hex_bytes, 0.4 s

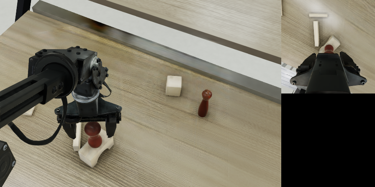R -81 508 310, -2 100 -4, 100 2 6, 49. Camera 593, 0 80 60, 100 0 0

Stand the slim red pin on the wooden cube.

88695A6008107CE7F8000
